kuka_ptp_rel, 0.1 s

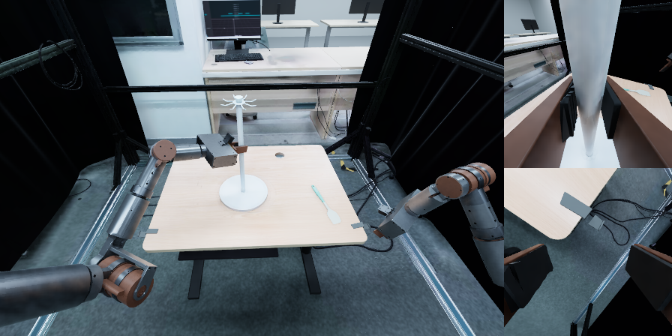R joints -80 53 103 -120 40 114 -20, 576 -445 77, 30 1 -95, 63 -75 19, 72. L joints -125 -104 96 -82 -37 56 40, 799 34 240, 50 -82 -26, -86 -52 -2, 20. Torso joints 348. Base. Camera 150 -3 696, 76 0 -65, 0 -100 -1

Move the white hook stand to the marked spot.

L: PTP_REL {A1 0.02, A2 0.18, A3 -0.02, A4 -0.02, A5 -0.46, A6 0.01, A7 0.05}
L: GRIP(0.0)
